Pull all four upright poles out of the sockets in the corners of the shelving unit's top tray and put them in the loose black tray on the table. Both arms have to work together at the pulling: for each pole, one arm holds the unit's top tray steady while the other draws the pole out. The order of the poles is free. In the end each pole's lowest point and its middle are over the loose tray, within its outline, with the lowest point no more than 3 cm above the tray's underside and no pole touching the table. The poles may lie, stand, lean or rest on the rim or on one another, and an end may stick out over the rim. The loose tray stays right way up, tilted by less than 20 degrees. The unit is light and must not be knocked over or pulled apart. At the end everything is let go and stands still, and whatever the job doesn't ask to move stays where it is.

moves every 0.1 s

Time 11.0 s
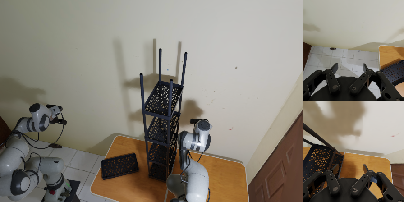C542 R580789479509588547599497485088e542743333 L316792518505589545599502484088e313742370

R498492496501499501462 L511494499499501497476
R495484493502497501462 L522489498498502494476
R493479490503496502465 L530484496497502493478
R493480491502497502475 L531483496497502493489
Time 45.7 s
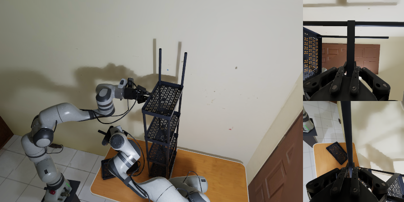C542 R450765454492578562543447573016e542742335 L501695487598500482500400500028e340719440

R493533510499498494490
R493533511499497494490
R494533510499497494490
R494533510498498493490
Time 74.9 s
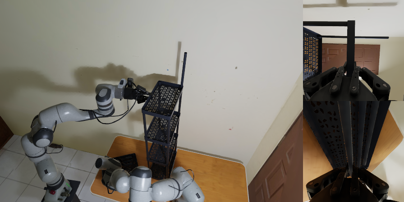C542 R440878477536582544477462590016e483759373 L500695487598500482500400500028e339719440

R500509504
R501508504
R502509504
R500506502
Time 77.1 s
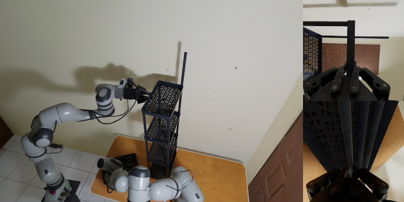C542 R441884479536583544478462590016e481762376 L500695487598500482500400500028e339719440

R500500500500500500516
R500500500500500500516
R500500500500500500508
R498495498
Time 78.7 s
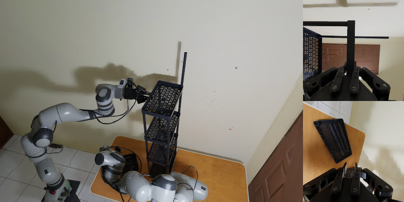C542 R440823470518576562502436577032e512741351 L500695487598500482500400500028e339719440

R509441495508503509500
R508441494507503509500
R508442494507503510500
R507443494506503510500
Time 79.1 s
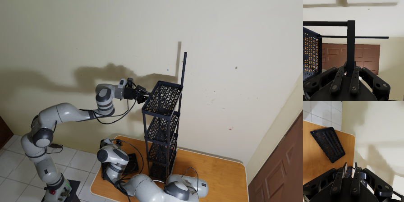C542 R442797468511571570515430570032e523740343 L500695487598500482500400500028e339719440

R506443493505502509500
R505442493504502509500
R504441493503502510500
R504442493503502509500
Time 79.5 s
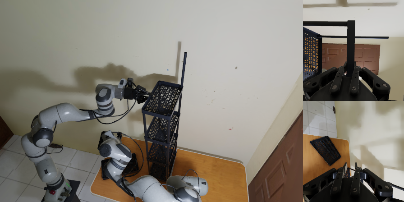C542 R443773466503567574527428564032e530741338 L500695487598500482500400500028e339719440

R504443492503501509500
R504443493502501509500
R505443493502501510500
R507442494502502510500
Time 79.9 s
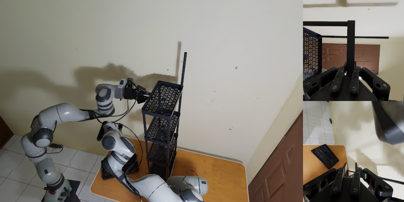C542 R445748464495564577539431561032e534741338 L500695487598500482500400500028e339719440

R508443494502502510500
R511443494501502510500
R512443496501502510500
R514444497501502510500
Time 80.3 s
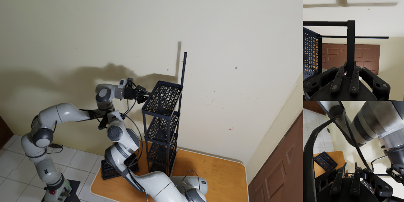C542 R450723463488561579551436557032e536739339 L500695487598500482500400500028e339719440

R516445498501503511500
R521447499500503511500
R523447500500503511500
R527450503500504511500
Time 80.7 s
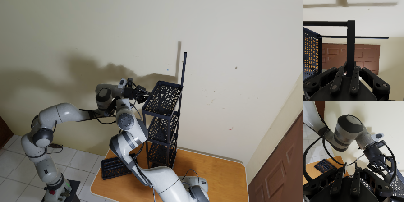C542 R459700463483557580564444553032e538736342 L500695487598500482500400500028e339719440

R530453504500504511500
R535460506500504511500
R537464507500504511500
R534475508500503509500
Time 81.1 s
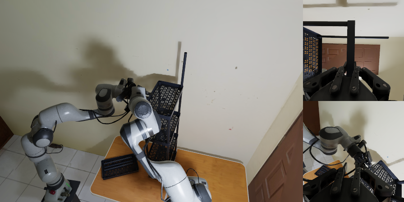C542 R474684467479553582575455548032e540733345 L500695487598500482500400500028e339719440

R529482507500502508500
R528485507500502507500
R530486507500502507500
R530488508500502507500
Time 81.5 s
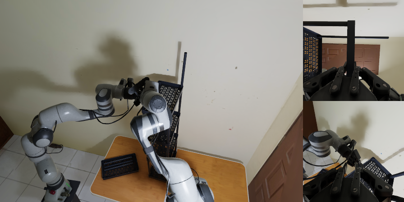C542 R487677471478551583582463545032e542732346 L500695487598500482500400500028e339719440

R530489509500502507500
R531491510500502507500
R531492509500502507500
R531493509501502507500
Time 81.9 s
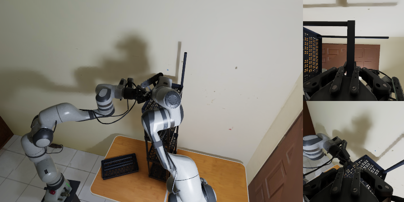C542 R501673476477549584587472541032e544731346 L500695487598500482500400500028e339719440

R531494509501501506500
R532496510501501506500
R532496510501502507500
R531497510501502506500
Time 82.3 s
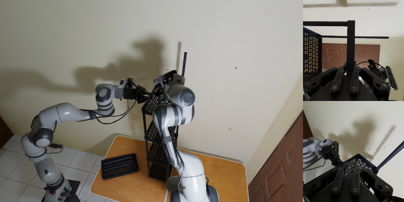C542 R515671481476546585591479537032e547731346 L500695487598500482500400500028e339719440

R531498510501502506500
R532498510501502506500
R532498511501502506500
R531499512500501506500
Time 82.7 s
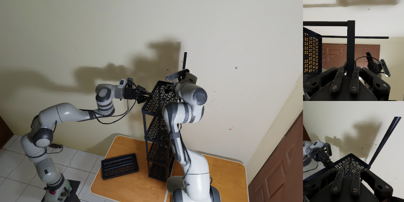C542 R529671486476543587593487533032e549730347 L500695487598500482500400500028e339719440

R531499512500501506500
R531499513501502506500
R528499512501502505500
R524500511501501505500e511497504
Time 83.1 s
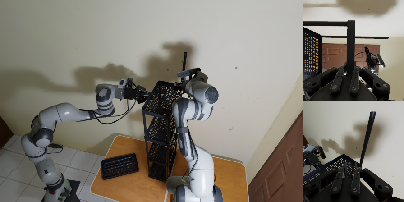C542 R542671491476541588595494529032e551729349 L500695487598500482500400500028e339719440

R518499509501500504500e510498504
R513500508501500503500
R510502508
R509502509500501502500
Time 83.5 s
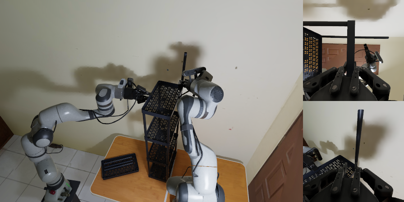C542 R547671495475540588596497528032e553728350 L500695487598500482500400500028e339719440

R508501507
R506500505
R505500503501500502500
R505500504
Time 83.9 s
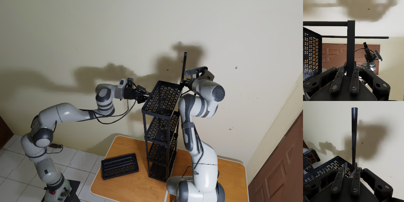C542 R550672498475539589596498527032e554727352 L500695487598500482500400500028e339719440

R506501505
R504500504500500501500
R502499502
hold
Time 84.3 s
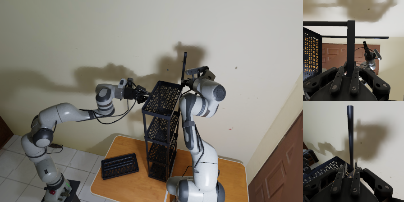C542 R551672499475539589596499527032e554727352 L500695487598500482500400500028e339719440

hold
hold
hold
hold
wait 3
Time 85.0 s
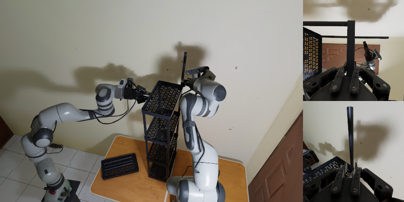C542 R551672499475538589596499527032e554727353 L500695487598500482500400500028e339719440

R497505509500500501518
R495508517500500501518
R495508520500500500515
R496504515500500499505
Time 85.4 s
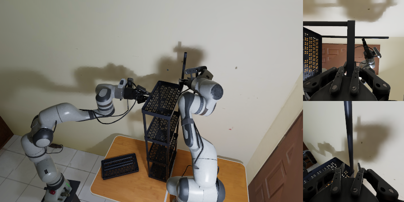C542 R550675505475539589596500527050e555725355 L500695487598500482500400500028e339719440

R497502509
R498502509
R498503509
R498502506
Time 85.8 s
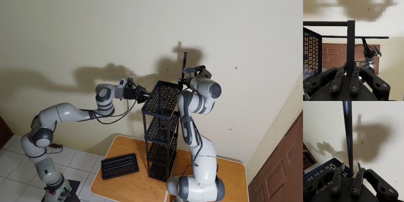C542 R549676508475539589596500527050e554725356 L500695487598500482500400500028e339719440

R498502505
R498502506
R498503508
R498502507
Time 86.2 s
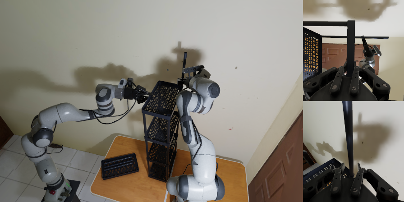C542 R548677510475539589596500527050e554724357 L500695487598500482500400500028e339719440

R500501504
hold
hold
hold
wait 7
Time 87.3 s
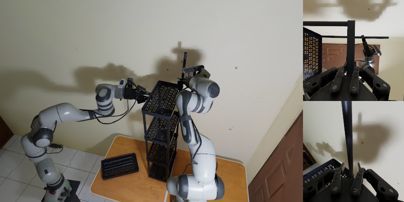C542 R548677511475539589596500528050e554724357 L500695487598500482500400500028e339719440

R500500500500500500460 L501506499
R500500500500500500460 L501511499
R500500500500500500460 L501515499
R500500500500500500463 L501520499
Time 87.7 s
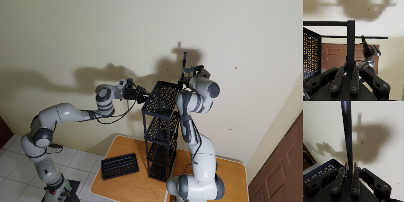C542 R548677511475539589596500528021e554724357 L500695487598499482499400501028e339719440

R500499500500500500474 L502523499
R501499500500500500483 L503525499
R501494500500500500484 L503525499501501503490
R501488500500500500484 L503525499501501503490
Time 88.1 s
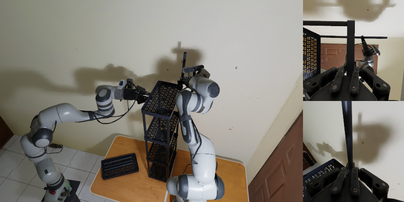C542 R548677511474539588596500528016e554724358 L500695487598497482497400501028e339719440

R501480500 L503525499501501504490
R502473499 L503525499501501504490
R502470499503501501490 L504526498501501504490
R502475500 L504525498501501504490
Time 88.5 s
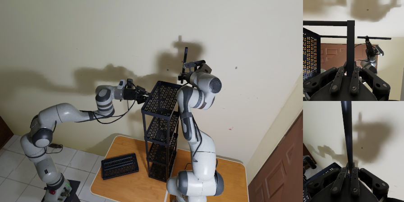C542 R548668510474538589596500528016e554722362 L500695487598497482497400501028e339719440

R500496502 L504519498500500504490
R500498501 L504515498500500504490
R500499498 L504512499501500504490
R500500498 L503510499501501503490
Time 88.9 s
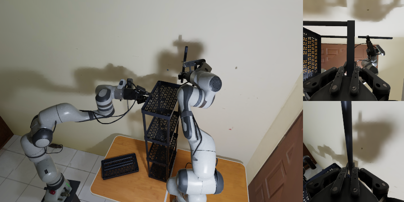C542 R548667511474538589596500528016e554722363 L500695487598498482498400500028e339719440

L503507499
L503504499
L502501499
L502500499
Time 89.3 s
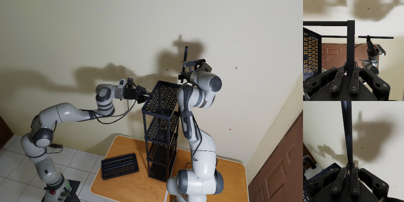C542 R548668511474538589596500528016e554722363 L500695487598500482500400500028e339719440

hold
hold
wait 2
R492496489500500498490
R485493478499499497490
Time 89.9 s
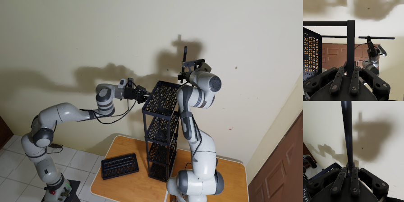C542 R546667508474539588596499528016e554722362 L501695487598500482500400500028e339719440

R479491469499499497490
R482493471499499496490
R483496475499499496490
R482495475499499497490
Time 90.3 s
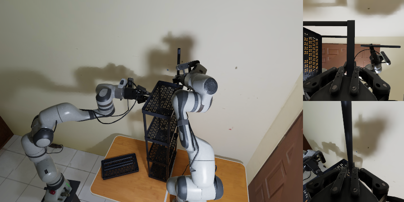C542 R538663495474541587595494531016e553725356 L501695487598500482500400500028e340719440

R483494473499499497490
R482495472499499496490
R481495472499499496490
R480495473499499496490
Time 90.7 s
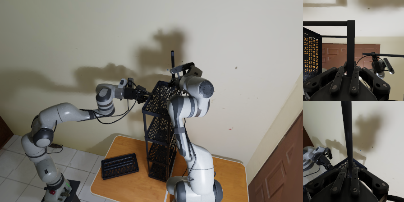C542 R530661483474544586594489533016e551727353 L501695487598500482500400500028e340719440

R481495473498499496490
R481496473498499496490
R480496473499499496490
R480497473499499496490
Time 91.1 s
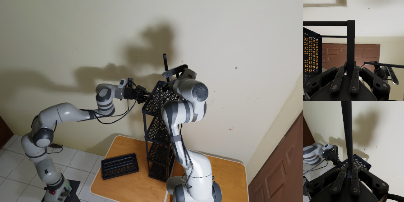C542 R521659471475547585592485536016e550728350 L501695487598500482500400500028e340719440

R480499473499499495490
R479500474498499495490
R478500474498499495490
R478502474498499494490
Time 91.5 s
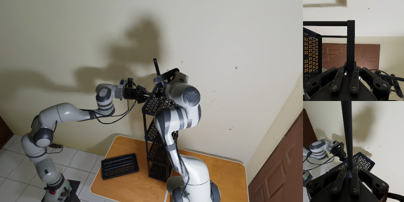C542 R512659459477551583590479538016e548729349 L501695487598500482500400500028e340719440

R478504475498498494490
R477506475498498495490
R477508477498498494490
R476511478498498493490
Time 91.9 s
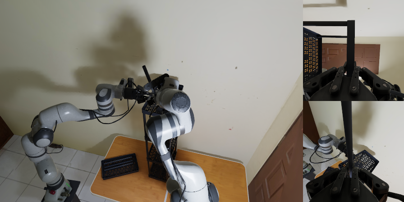C542 R503662448478555581586472542016e547730348 L501695487598500482500400500028e340719440

R476513479498498493490
R477517482498498493490
R477521485497498493490
R477523487497498493490
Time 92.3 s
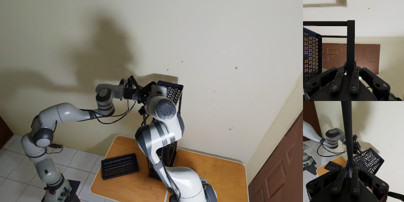C542 R493670440482560578581465546016e545732345 L501695487598500482500400500028e340719440

R480526492498498493490
R481529495498498492490
R482532498497498492490
R483531502497497493490
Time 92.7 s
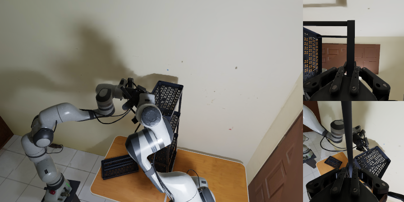C542 R485682437486565575576458550016e543735342 L501695487598500482500400500028e340719440

R486533504497497493490
R486534505498498494490
R487534505498498494490
R488534506498498494490
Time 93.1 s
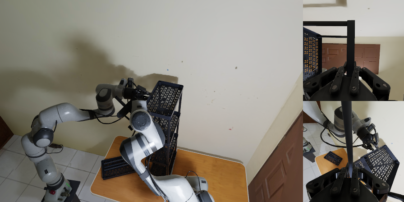C542 R480696438490569571570454554016e543738338 L501695487598500482500400500028e340719440

R488533507498498494490
R487534507498497494490
R487534507498498494490e503504495
R488534507498498494490
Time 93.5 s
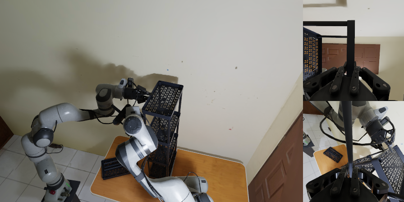C542 R475710441495573569564450558016e544740336 L501695487598500482500400500028e340719440

R488534507498498494490
R488534507498498494490
R489534507498498494490
R489534507498497494490
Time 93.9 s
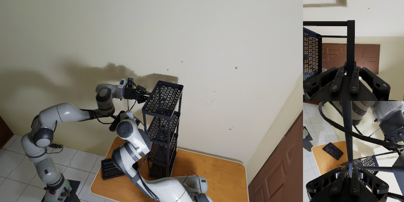C542 R471724443500575566557446562016e544741335 L501695487598500482500400500028e340719440

R489534507497497495490
R489534507497498495490
R488534507498498494490
R488534507498497494490
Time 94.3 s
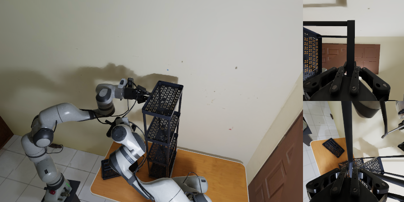C542 R467738445504577563550444566016e543742334 L501695487598500482500400500028e340719440

R489534508498498495490
R490534508497498495490
R488535508497497495490
R489535508498497495490
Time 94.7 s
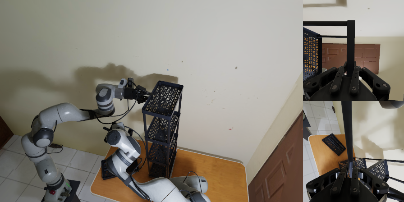C542 R463752447508579561543442569016e542742335 L501695487598500482500400500028e340719440

R489535508498498495490
R490535508497498494490
R489534509497498494490
R490534509498498495490
